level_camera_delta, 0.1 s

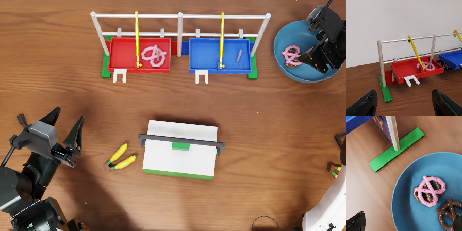R 344 742 441, -42 83 36, 65 0 76, 78. L -221 662 230, 37 3 93, 93 0 -37, 51. Camera 901, -1 94 33, 100 1 0

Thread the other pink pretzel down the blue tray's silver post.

R522540521500493503501 L500500500500500500501
